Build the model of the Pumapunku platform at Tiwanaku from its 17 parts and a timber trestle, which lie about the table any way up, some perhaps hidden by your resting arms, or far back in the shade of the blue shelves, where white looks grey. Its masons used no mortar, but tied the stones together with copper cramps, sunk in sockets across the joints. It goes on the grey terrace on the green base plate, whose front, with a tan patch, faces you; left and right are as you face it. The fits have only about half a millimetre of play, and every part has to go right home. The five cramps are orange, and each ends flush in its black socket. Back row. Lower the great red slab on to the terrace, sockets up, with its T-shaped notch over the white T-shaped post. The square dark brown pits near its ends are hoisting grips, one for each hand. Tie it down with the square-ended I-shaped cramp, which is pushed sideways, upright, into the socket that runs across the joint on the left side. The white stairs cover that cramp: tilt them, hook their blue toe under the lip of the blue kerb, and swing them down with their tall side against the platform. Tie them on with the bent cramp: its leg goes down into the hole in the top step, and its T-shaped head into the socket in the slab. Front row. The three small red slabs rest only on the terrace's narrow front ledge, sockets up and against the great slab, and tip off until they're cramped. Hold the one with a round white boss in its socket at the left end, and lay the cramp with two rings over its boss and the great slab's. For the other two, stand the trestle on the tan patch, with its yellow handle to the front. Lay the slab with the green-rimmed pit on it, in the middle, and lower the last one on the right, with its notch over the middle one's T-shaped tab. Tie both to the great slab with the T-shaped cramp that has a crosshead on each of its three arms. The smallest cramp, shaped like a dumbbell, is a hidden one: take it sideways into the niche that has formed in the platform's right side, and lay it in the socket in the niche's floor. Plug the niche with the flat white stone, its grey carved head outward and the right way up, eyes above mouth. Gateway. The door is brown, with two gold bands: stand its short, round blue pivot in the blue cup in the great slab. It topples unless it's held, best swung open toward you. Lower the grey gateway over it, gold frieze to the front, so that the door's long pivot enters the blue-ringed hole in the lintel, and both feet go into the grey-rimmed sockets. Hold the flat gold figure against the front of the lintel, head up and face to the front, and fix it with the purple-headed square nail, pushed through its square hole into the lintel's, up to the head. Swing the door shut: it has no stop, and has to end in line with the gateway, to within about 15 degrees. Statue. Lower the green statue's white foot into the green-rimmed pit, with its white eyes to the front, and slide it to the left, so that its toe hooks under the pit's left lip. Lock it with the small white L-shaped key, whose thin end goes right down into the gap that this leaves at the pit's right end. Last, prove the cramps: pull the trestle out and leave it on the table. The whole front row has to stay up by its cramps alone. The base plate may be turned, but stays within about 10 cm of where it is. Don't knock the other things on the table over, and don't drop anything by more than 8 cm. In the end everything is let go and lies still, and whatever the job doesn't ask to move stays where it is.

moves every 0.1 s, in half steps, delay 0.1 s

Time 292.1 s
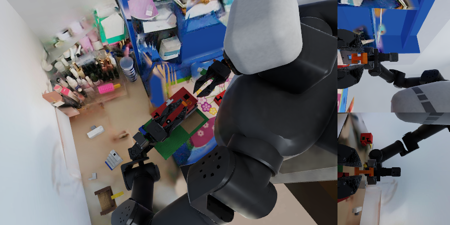C570 R524695339429500429429500571015e639652384 L512696328570477567569500428023e482660226

L418540474476502528490
L401544467471500535490
L393542465469500536490
L392538463469498536490
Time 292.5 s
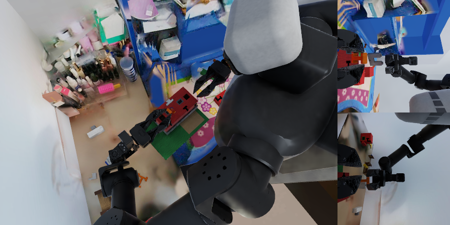C570 R524695339429500429429500571015e639652384 L496704323573505568568501427023e476651222

L395538461469500536490
L423562481470498533490e488478495
L451586500471498530490e495500512
L487586518479498520490
